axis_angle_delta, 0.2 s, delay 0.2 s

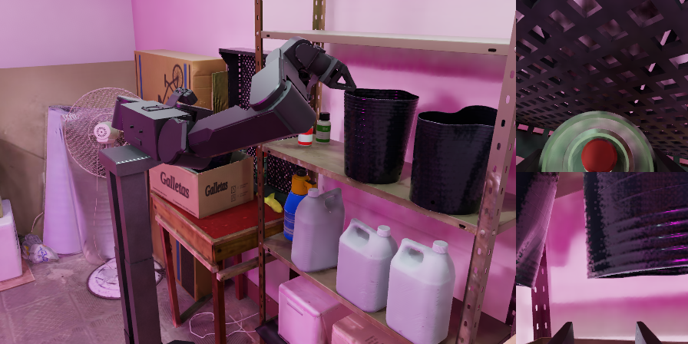R 373 -408 667, 78 -31 -55, 41 91 7, 32. L 707 436 235, 76 15 -63, 21 -98 1, 56. Camera -502 -1208 848, 55 76 -34, 81 -59 0

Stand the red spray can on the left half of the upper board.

right rotation: 0.22 0.98 0.00 0.1; gripper: 3.6
left position: 0.4 0.4 1.8; rotation: 0.18 -0.98 -0.10 1.7; gripper: 4.0
